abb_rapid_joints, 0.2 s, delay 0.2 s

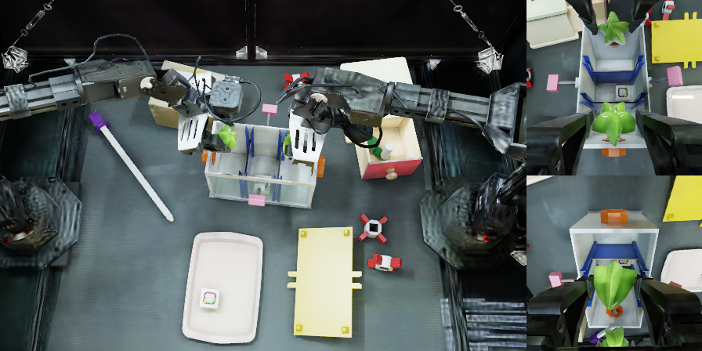R joints -17 1 7 1 75 170, 107 -89 193, 2 10 -99, -99 12 -1, 45. L joints 23 -2 16 -22 47 40, 122 41 203, -7 -57 -82, -99 12 0, 47. Camera -308 -24 1066, 37 0 -93, 0 -100 0
T_ROB_R: MoveAbsJ [-17.2,1.4,7.1,1.4,74.8,170.5], vmax, fine, tool0;
T_ROB_R: g_MoveTo 45.0;
T_ROB_L: MoveAbsJ [23.0,-2.4,16.2,-22.0,46.7,40.2], vmax, fine, tool0;
T_ROB_L: g_MoveTo 47.2;

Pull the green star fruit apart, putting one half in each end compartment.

T_ROB_R: MoveAbsJ [-17.3,1.6,8.0,1.6,74.1,170.5], vmax, fine, tool0;
T_ROB_R: g_MoveTo 0.2;
T_ROB_L: MoveAbsJ [23.1,-2.4,16.3,-22.2,46.6,40.2], vmax, fine, tool0;
T_ROB_L: g_MoveTo 4.4;
